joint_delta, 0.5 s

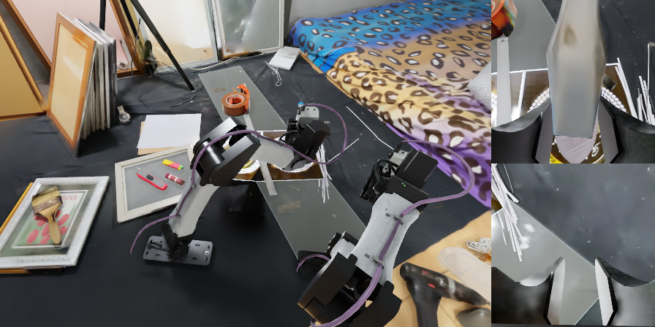R joints -37 42 34 -40 -10 -10, 185 -339 129, 64 -26 -72, -38 -93 0, 33. L joints -53 123 79 24 -55 -14, 434 -119 130, 98 6 -19, 6 -100 -2, 43. Camera -194 10 722, 61 6 -79, 10 -100 0

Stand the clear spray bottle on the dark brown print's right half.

R500500500500500500499 L500502498505500499530
